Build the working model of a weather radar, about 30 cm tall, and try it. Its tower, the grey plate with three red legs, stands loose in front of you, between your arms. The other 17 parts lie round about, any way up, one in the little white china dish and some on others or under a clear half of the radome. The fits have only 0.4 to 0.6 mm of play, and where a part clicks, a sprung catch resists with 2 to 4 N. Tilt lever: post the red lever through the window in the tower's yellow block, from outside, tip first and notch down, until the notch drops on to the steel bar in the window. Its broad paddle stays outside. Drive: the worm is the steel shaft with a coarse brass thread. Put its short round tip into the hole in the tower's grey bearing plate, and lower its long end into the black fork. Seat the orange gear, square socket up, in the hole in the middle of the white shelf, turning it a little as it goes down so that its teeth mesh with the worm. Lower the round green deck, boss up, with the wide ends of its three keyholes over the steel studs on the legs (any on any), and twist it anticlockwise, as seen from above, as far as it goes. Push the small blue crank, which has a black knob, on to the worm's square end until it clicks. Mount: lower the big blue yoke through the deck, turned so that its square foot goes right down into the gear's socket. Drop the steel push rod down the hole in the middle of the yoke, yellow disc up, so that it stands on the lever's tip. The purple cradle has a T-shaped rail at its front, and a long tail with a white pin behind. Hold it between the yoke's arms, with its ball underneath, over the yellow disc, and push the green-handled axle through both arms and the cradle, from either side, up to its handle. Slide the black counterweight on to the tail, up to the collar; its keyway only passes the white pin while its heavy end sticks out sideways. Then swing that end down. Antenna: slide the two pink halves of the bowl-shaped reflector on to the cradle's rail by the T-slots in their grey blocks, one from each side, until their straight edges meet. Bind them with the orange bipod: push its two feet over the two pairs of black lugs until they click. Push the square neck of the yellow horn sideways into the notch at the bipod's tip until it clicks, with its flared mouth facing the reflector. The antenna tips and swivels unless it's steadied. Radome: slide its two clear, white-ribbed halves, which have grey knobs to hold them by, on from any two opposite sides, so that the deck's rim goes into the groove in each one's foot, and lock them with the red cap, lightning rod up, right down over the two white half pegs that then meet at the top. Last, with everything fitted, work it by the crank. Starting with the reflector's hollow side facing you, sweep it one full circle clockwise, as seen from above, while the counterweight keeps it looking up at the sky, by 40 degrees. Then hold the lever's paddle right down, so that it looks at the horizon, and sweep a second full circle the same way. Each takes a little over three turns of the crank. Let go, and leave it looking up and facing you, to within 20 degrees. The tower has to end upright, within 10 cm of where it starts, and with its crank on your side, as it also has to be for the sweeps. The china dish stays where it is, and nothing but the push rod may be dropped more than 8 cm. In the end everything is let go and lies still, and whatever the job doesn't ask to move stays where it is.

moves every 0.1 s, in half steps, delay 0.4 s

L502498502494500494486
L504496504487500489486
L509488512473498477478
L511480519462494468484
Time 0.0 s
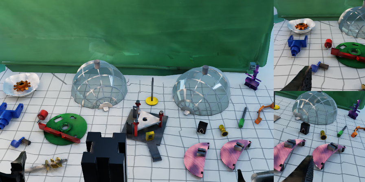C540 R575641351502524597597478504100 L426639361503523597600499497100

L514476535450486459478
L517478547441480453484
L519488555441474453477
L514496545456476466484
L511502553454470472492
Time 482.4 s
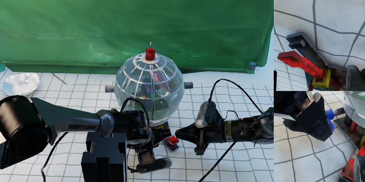C540 R533663396415542532536500593000 L512670394516584552404525490013

L446500497
L452518499
L458530498
L470540500
L478548501
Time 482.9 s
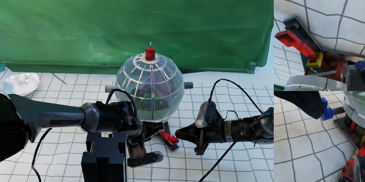C540 R533663396415542532536500593000 L505664393519584552404526492013

L496550500
L512554501
L528544500
L538532502
L542512502
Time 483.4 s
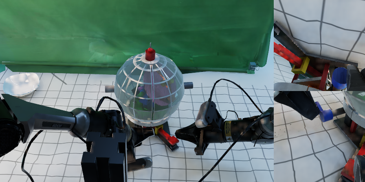C540 R533663396415542532536500593000 L501670393519583553404527493013

L544498502
L534486500
L526480499
L516478499
L510478497
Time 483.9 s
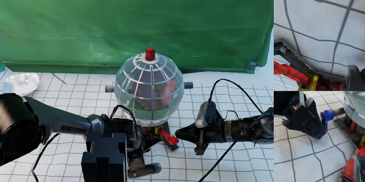C540 R533663396415542532536500593000 L509675394519583553404527492013

L506484498
L504488498
L504488500
L504488500
L504488500
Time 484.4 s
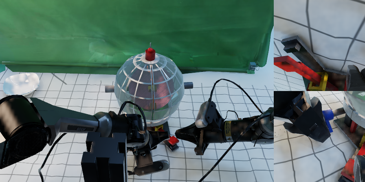C540 R533663396415542532536500593000 L511673394517584552404526491013

L504488500
L504490500
L502492500
L502492500
L502494500
hold
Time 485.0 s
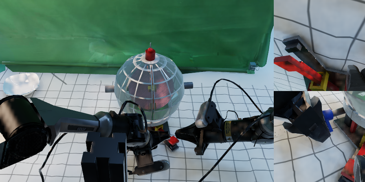C540 R533663396415542532536500593000 L511673394517584552404525491013

hold
hold
hold
L500496500
L502490500
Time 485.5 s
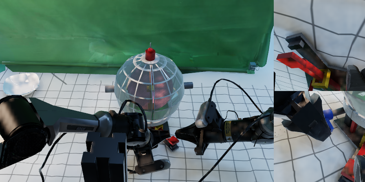C540 R533663396415542532536500593000 L512672394518583553404526492013

L502486500500500498500
L502484500
L502490500
L500496500
hold
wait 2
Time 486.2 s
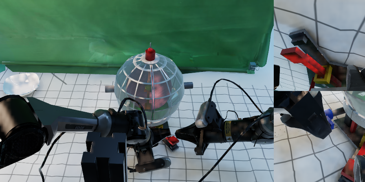C540 R533663396415542532536500593000 L512669394518583553404526492013

R498508500
R494518502498502500500
R490528503
R486536503
R490530501
R494524500
R498518498
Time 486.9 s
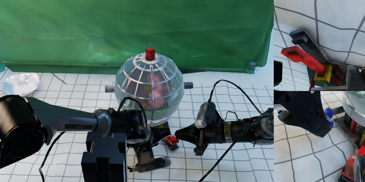C540 R532665397415542533537501593000 L512669394518583553404526492013

R500516498
R500514498
R500514496
R500516496
R500518496
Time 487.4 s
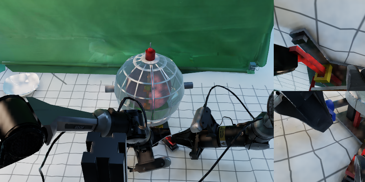C540 R530669397415542533537501593000 L512669394518583553404526492013

R500520494
R500518494
R500518496
R500516496
R500516494
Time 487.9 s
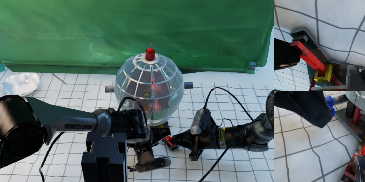C540 R530671398416542533537501593000 L512669394518583553404526492013

R500512494
R500512494
R500512494
R500512494
R500512494
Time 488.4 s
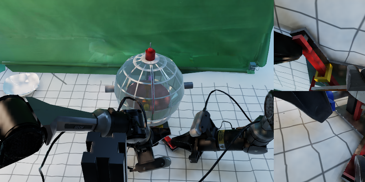C540 R530673398416542533537500593000 L512669394518583553404526492013

R500512494
R500512494
R500510494
R502510494
R502510496
R502510496 L506492500
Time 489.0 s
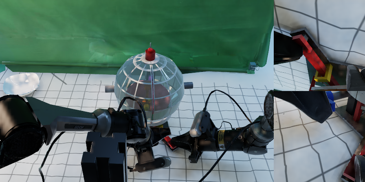C540 R530673398415541534537500593000 L512669394518583553404526492013

R502510496 L510482501
R502510496 L496470502
R502510496 L482462501
R502510496 L468464500
R502510496 L458472496
R502510496 L452490497
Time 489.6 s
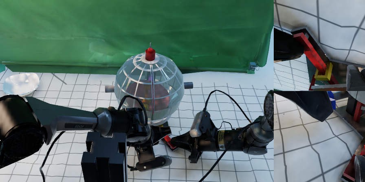C540 R530673398415541534537500593000 L512668394517584552404526490013

R502510496 L452506499
R502510496 L458522498
R502508496 L460534498
R500510496 L468546500
R500510494 L476556499
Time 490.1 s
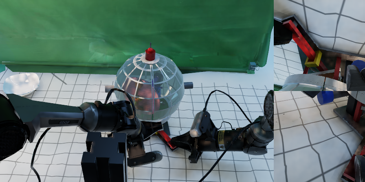C540 R530673398415541534537500593000 L505663393519583552404527492013

R502510496 L496558500
R502510496 L512562499
R502510496 L528552500
R502510496 L540536502
R502510496 L546518501
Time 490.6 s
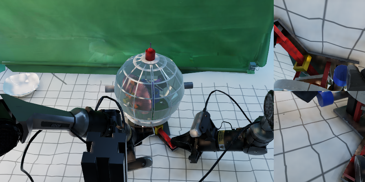C540 R530673398415541534537500593000 L501669393520582553404528493013

R502510496 L548502501
R502510496 L542486502
R502510496 L536474500
R502510496 L522466499
R502510496 L514458497
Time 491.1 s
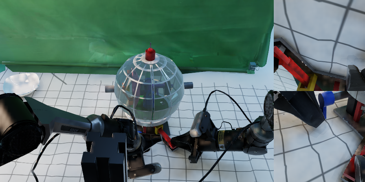C540 R530673398415541534537500593000 L509675394519582553404528492013

R502510496 L498456498
R502510496 L484450499
R502510496 L470456500
R502510496 L460468496
R502510496 L454486497
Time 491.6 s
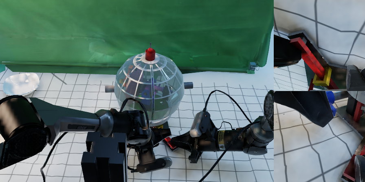C540 R530673398415541534537500593000 L512669394517584552404526490013

R502510496 L452500497
R502510496 L456516498
R502510496 L458530498
R502510496 L466544500
R502510496 L474556499
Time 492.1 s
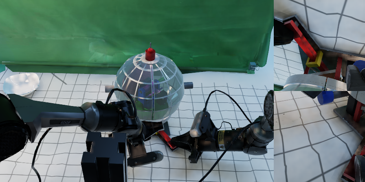C540 R530673398415541534537500593000 L506663393518584552404526491013

R502510496 L490558501
R502510496 L506562500496498504500
R502510496 L524556501
R502510496 L538544500
R502510496 L546522501
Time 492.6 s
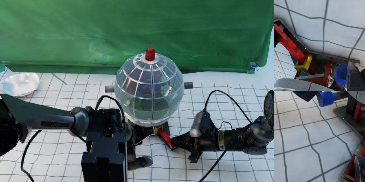C540 R530673398415541534537500593000 L502668393521582553404529493013

R502510496 L548508503
R502510496 L544492502
R502510496 L538480502
R502510496 L526468501
R502510496 L518458499
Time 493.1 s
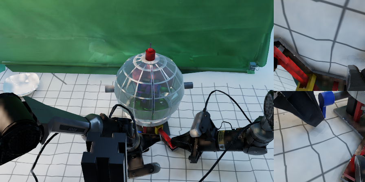C540 R530673398415541534537500593000 L508675394519583553404527492013

R502510496 L502456500
R502510496 L490450499502502498500
R502510496 L474454499
R502510496 L464462498
R502510496 L456482496
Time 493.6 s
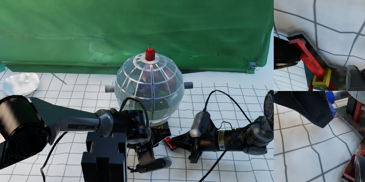C540 R530673398415541534537500593000 L512669394517584551404525491013

R502510496 L450496497
R502510496 L454512499
R502510496 L456526498
R502510496 L464540500
R502510496 L470552500
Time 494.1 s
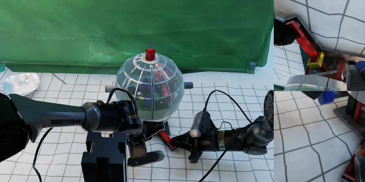C540 R530673398415541534537500593000 L507663393518584552404526491013

R502510496 L488556501
R502510496 L500562500498496506500
R502510496 L518558499496498506500
R502510496 L534548500
R502510496 L544528502
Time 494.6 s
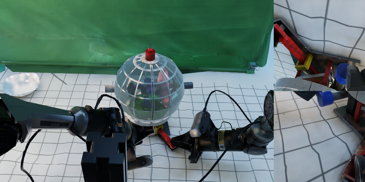C540 R530673398415541534537500593000 L502668393521582553405529493013

R502510496 L548514503
R502510496 L544496502
R502510496 L540482502
R502510496 L528470500
R502510496 L522462499
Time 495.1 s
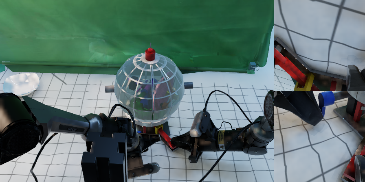C540 R530673398415541534537500593000 L508675394519583552404527493013

R502510496 L506458500
R502510496 L494452500502502498500
R502510496 L480452499
R502510496 L468460498
R502510496 L458480496
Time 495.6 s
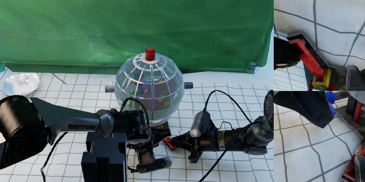C540 R530673398415541534537500593000 L512670394516584552404525490013

R502510496 L452494497
R502510496 L462508498
R502510496 L468518500
R502510496 L476520499
R502510496 L480524501
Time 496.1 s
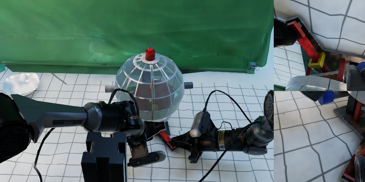C540 R530673398415541534537500593000 L507663393518584552404527491013

R502510496 L484518501
R502510496 L486514501
R502510496 L486514501
R502510496 L484514501
R502510496 L486514501
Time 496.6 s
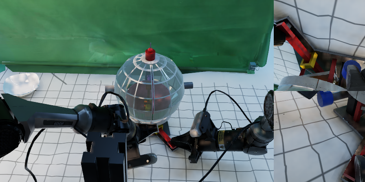C540 R530673398415541534537500593000 L504665393521583553404528493013

R502510496 L486514501
R502510496 L486514501
R502510496 L488512501
R502510496 L492508500
R502510496
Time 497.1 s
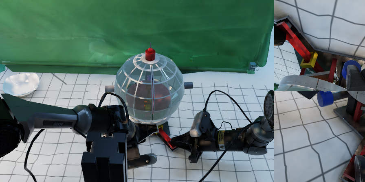C540 R530673398415541534537500593000 L504665393521582553404529493013

R502510496
R502510496
R502508496 L500502500500500502518
R504504496 L500500500500500502518
R502500496 L502492494500502500511
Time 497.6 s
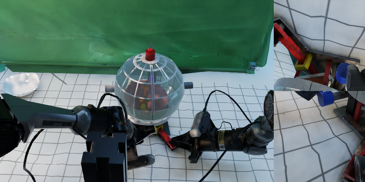C540 R530673398415541534537500593000 L502666393519583552404527492013

R502498496 L505484488
R502492496 L503466476
R504486496 L496448466
R504480496500500498514 L494434456
R502476496500500498506 L493428450
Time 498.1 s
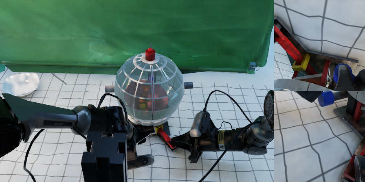C540 R530673398415541534537500593000 L502667394518583552404527491031

R510464495502504498519 L494440454
R520456495504506498516 L496454460
R539444486506510496517 L499474474
R557436481506514492508 L503486482
R565434478506516492500 L505490488
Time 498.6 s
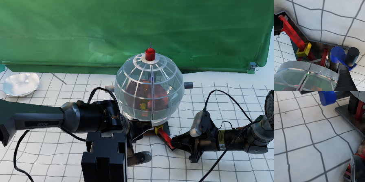C540 R531672397416543533537501593013 L499655388518583553404527491031

R563436477506516492500 L507492488
R549448479506512494500 L507492490
R535458484504508494500 L507492490
R520470491504504498500 L508494492
R510478495 L504496494
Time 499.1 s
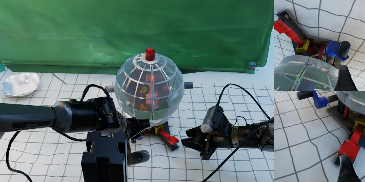C540 R541662394422547541545497589030 L498653386517583553404526490031

R504482498 L502498498
R502482498
R502482498
R502482498
R500484498
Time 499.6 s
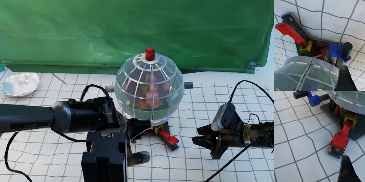C540 R545660392425549544548495588030 L499652384519583553404527492031

R498488498
R498492498
R498496498
hold
hold
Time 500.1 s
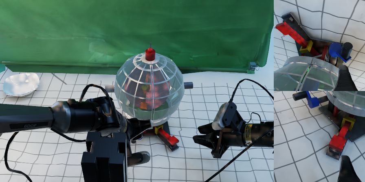C540 R546658392425548545548494587030 L499652384519583553404527492031

hold
hold
hold
hold
hold
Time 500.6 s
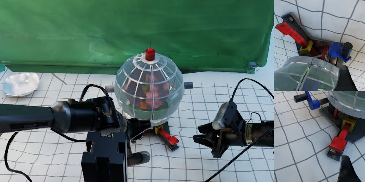C540 R546657392425548545548494587030 L499652384519583553404527492031

hold
hold
hold
hold
hold
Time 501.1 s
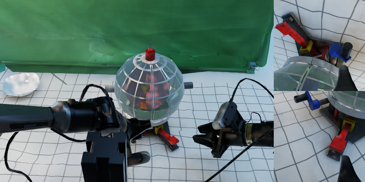C540 R545657392425548545548494587030 L499652384519583553404527492031

hold
hold
hold
hold
hold
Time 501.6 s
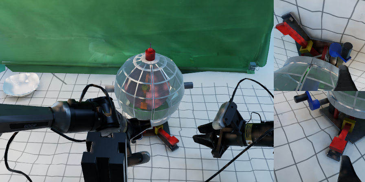C540 R545657392425548545548494587030 L499652384519583553404527492031

done
